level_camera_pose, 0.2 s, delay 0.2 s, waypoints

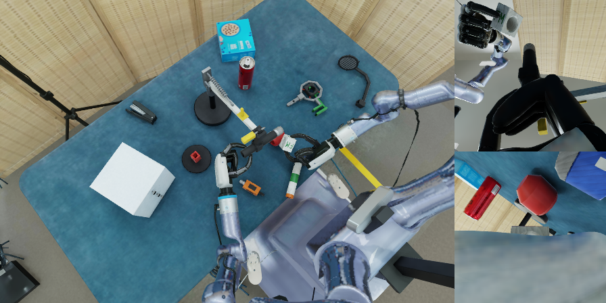R 214 822 282, -73 35 59, -35 55 -76, 45, tips -26 90 120, -43 124 140, -31 76 72, -48 78 65, -63 79 55. L 65 759 235, 79 -33 52, -58 -9 81, 27, tips 9 94 114, 31 116 139, 28 79 84, 44 75 72, 59 76 62. Camera 920, 0 96 30, 100 0 0
R553706320427535559465555424045t500500500i500500500m500500500r500500500l500500500 L516690309579467552442491581027t500500500i500500500m500500500r500500500l500500500

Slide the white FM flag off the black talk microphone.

R541711313443555561439522424000 L516690309579467552442491581000i500499500
